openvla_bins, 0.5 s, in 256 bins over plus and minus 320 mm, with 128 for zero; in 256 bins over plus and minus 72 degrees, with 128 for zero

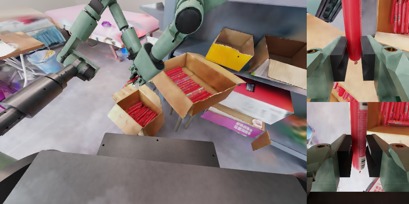R -91 -106 494, -49 19 85, 53 84 11, 14. L -39 -155 545, 43 83 35, -58 -4 81, 13. Base. Head 5 52. Camera 876, 0 -62 -79

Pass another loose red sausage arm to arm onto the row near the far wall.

128 128 128 128 128 128 0 123 122 128 127 128 128 254 128 128 128 128 128
